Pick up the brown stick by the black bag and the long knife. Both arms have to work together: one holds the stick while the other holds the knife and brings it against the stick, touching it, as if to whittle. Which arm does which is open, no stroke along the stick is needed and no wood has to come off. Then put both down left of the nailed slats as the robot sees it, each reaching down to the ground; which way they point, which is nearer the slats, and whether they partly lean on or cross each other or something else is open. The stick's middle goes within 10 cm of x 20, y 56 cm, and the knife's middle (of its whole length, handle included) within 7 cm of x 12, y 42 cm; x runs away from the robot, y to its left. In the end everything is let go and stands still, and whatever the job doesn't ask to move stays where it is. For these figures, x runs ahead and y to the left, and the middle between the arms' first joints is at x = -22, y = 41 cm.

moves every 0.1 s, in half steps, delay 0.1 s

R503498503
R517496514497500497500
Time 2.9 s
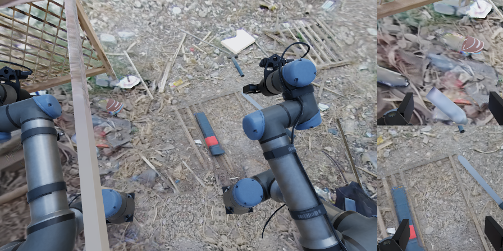C561 R571666385497588548600502503087 L347667373497588548600501505087

R536490529496500493500
R561488545492502490500
R585488559488502489500
R613492570484502488500
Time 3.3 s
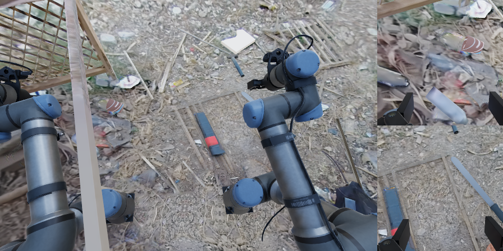C561 R579665391501589545600498503087 L347667373497588548600501505087

R640498576482500490500
R671508576482500490500
R703520571481500493500
R733536555481500495500
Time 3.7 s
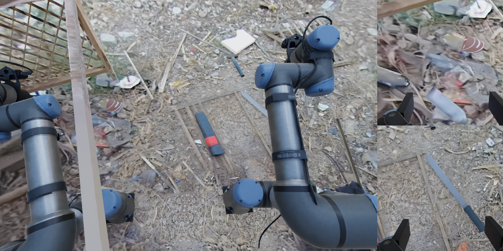C561 R605665404507593535600491504087 L347667373497588548600501505087

R759552535482500500500
R778568508483500502500
R787582476485500505500
R789594443486500505500
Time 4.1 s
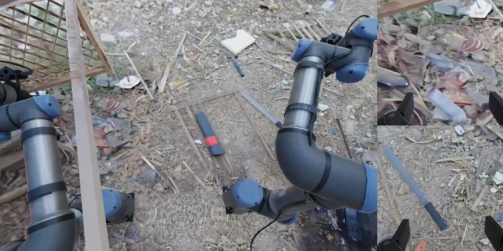C561 R652675410507597524599491505087 L347667373497588548600501505087

R779602414490500506500
R758606391492500508500
R729604376496500509500
R693596373498500508500
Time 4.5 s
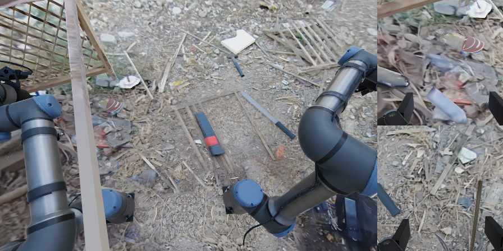C561 R706695391502598517600497506087 L347667373497588548600501505087

R655584383499500506500
R612564407
R568540438499500504500
R529518472
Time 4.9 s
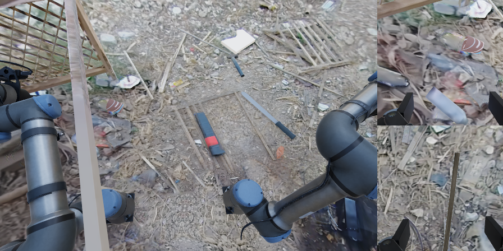C561 R728707375499599517600500506087 L347667373497588548600501505087

R508504492
hold
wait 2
R507526487498502500500
R521594462492508500500
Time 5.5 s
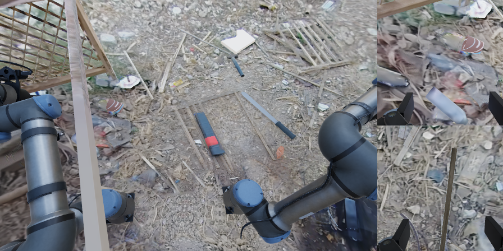C561 R730709373498599517600500506087 L347667373497588548600501505087

R533682423486514499500
R526744389480518499500
R509754368477518501500
R491720374479516501500
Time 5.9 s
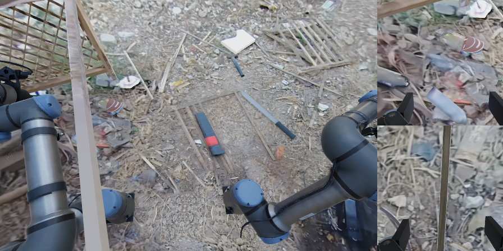C561 R734741359500600508600500498087 L347667373497588548600501505087

R485648408485510501500
R490568455494504501500
R499518487
hold
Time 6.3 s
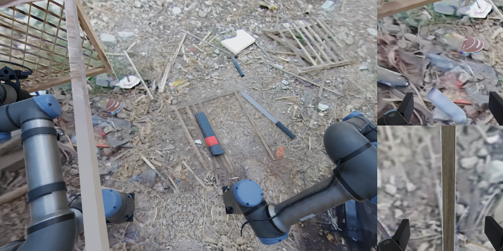C561 R732765344500600500600500493087 L347667373497588548600501505087

hold
hold
R503510497500502500460
R505518495500502500460
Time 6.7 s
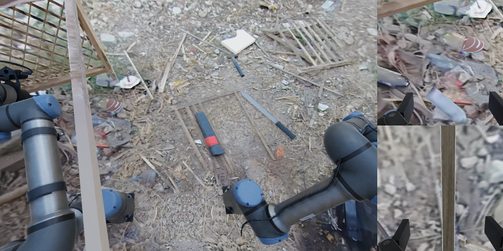C561 R733765344500600500600500493087 L347667373497588548600501505087

R505520495500502500460
R503518497500500500472
R502514499500500500488
R500514500500500500495
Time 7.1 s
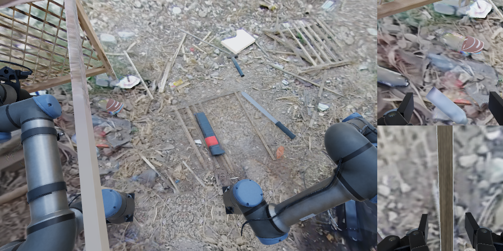C561 R733768344500600500600500492044 L347667373497588548600501505087

R500510500
R500506500
R500506500
hold
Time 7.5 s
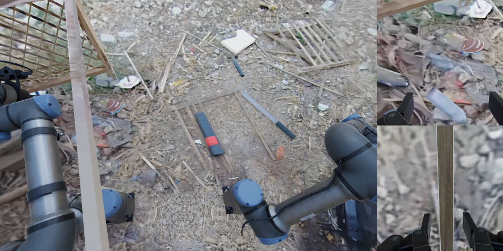C561 R734770344500600500600500492041 L347667373497588548600501505087

R498502500500500500460
R498502500500500500460
R498502500500500500460
R502498500500500500475
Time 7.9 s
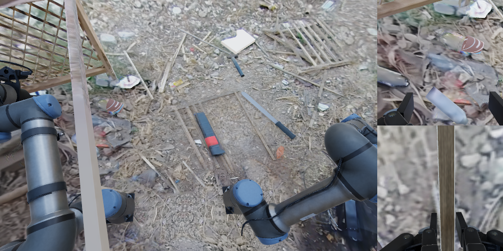C561 R733770344500600500600500492021 L347667373497588548600501505087

R500498500500500500481
R500498500500500500481
R500500500500500500481
hold
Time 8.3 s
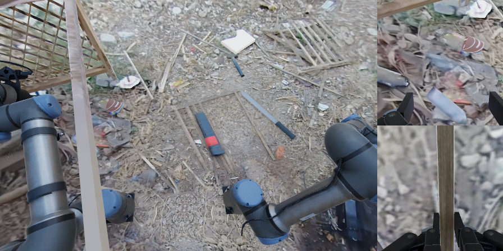C561 R733770344500600500600500492018 L347667373497588548600501505087

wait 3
R500494500
R500488500
R500478500
R502472500
R500470500
R500468500
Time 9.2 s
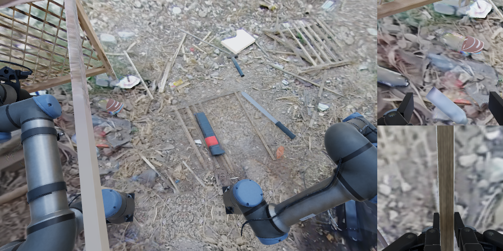C561 R733767344499600500600501492018 L347667373497588548600501505087

R500468500
R502468500
R502472500
R500474500
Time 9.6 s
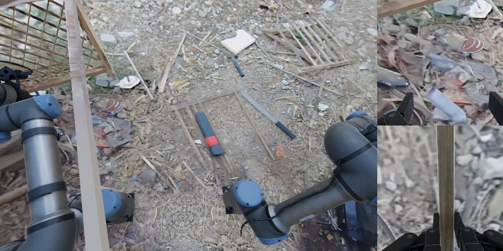C561 R733761344499600500600501492018 L347667373497588548600501505087

R500482500
R500490500
hold
hold
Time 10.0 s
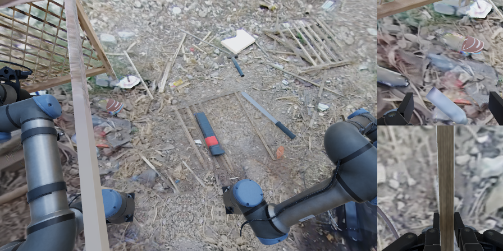C561 R733759344500600500600500492018 L347667373497588548600501505087

hold
R496498509
R483496535500492500490
R462492575500482500490
R434490620500472500490
R409486651500464500490
R380482677500456500490
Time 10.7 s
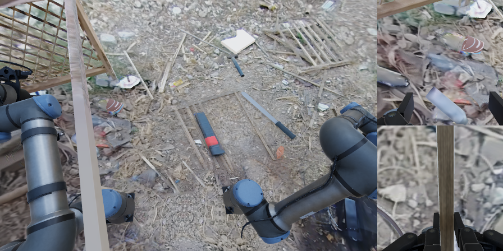C561 R726757358500600500600500503018 L347667373497588548600501505087

R349478696500450500490
R318478705500444500490
R288476707500438500490
R257476699500432500490
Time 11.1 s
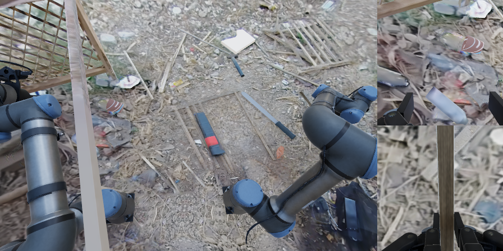C561 R698753393500600500594500534018 L347667373497588548600501505087

R337484624500456500490
R317486611500454500490
R278484612500446500490
R300486598500452500490
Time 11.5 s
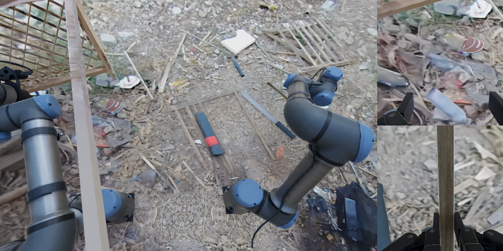C561 R663749418500600500578500563018 L347667373497588548600501505087

R295486577500450500490
R261484564500442500490
R285486556500448500490
R288486534500450500490
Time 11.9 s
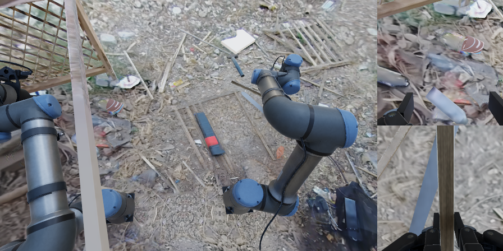C561 R621746434500600500551500586018 L347667373497588548600501505087

R260488515500444500490
R286490511500450500490
R297490489500452500490
R281490471500446500490
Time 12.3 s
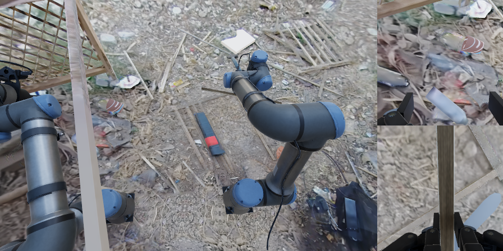C561 R583744437500600500523500597018 L347667373497588548600501505087

R209486443500426500490
R239490424500430500490
R263492407500434500490
R290494397500438500490
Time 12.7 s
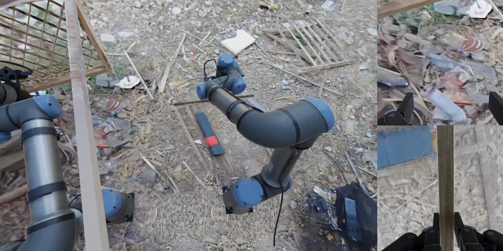C561 R538742427500600500482500598018 L347667373497588548600501505087

R322494394500444500490
R351496399500450500490
R380498408500458500490
R407500422500466500490
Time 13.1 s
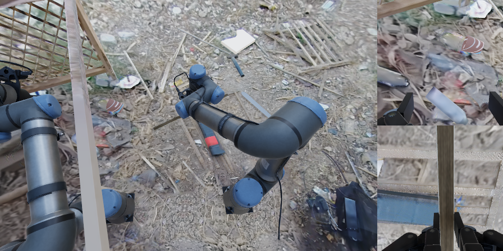C561 R506740409500600500450500587018 L347667373497588548600501505087

R434500439500476500490
R460500462500484500490
R482502481500492500490
R495502495
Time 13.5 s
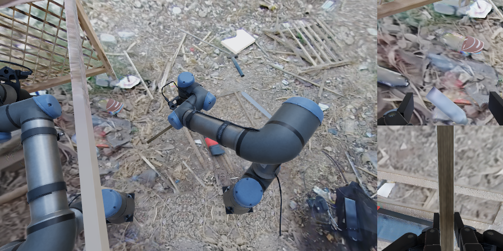C561 R495740399500600500438500579018 L347667373497588548600501505087

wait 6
L507506506
L527522523498508500500
L559546547498516500500
L595570568496526499500
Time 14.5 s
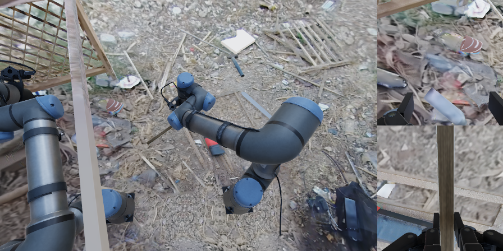C561 R495740399500600500437500578018 L350669375498588547600501502087

L629590580494530499500
L660608581494536501500
L687622571494542501500
L710632552492546500500
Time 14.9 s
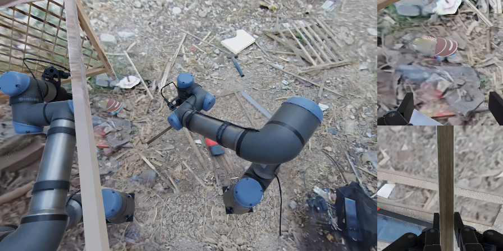C561 R495740399500600500437500578018 L374686389508590544598500482087

L722636526492548500500
L727638498491548502500
L721638470493548504500
L708630449493546504500
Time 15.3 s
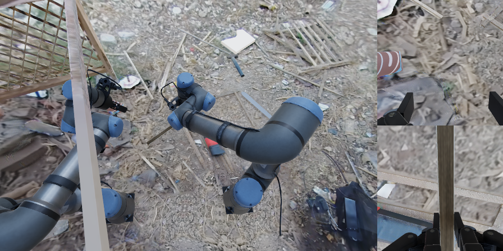C561 R495740399500600500437500578018 L414711393519592535588499453087

L684620428495544505500
L659606419495542505500
L627590415497536505500
L599574423497530503500
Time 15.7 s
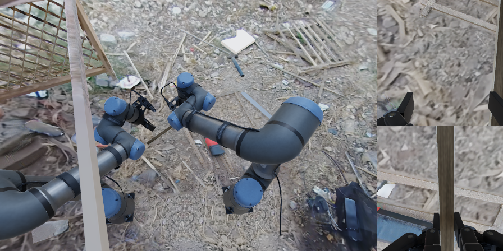C561 R495740399500600500437500578018 L447732380525593525572500431087

L568554438500522502500
L540534462500514502500
L516514483
L503504497
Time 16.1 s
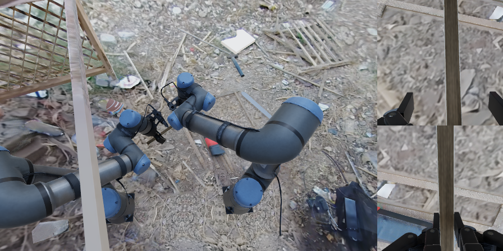C561 R495740399500600500437500578018 L459741370527594521563500422087

hold
hold
hold
L500502500500498500478
L502502500500498500478
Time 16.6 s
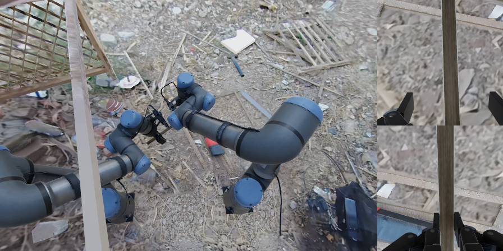C561 R495740399500600500437500578018 L459741370526594521562500422087

L502502500500498500460
L502502500500500500472
L502500500500500500460
L502500500500500500460
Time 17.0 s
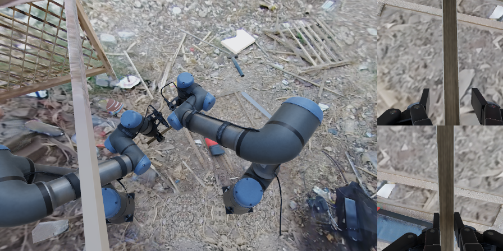C561 R495740399500600500437500578018 L459742370526594521563500422047

L500500500500500500460
L500500500500500500471
L500500500500500500481
L500500500500500500481
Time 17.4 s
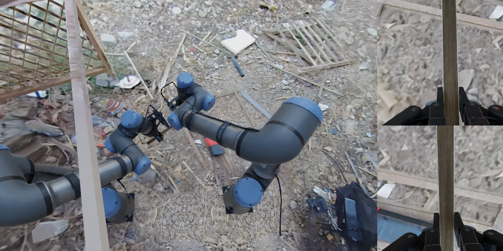C561 R495740399500600500437500578018 L459742370526594521563500422019

L500500500500500500481
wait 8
R500500500500500500531
R500500500500500500531
R500500500500500500540
